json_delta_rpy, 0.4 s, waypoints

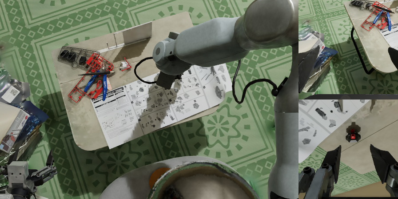R 500 -150 59, 30 -21 -93, 58 81 1, 41. L 288 339 179, 77 -21 -61, -26 -97 1, 92. Camera 128 46 1237, 21 -5 -98, -24 -97 0

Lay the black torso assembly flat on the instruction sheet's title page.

{"right": {"position": {"x": 2.6, "y": -3.4, "z": -19.8}, "rotation": {"roll": -2.5, "pitch": -2.7, "yaw": 6.2}}}
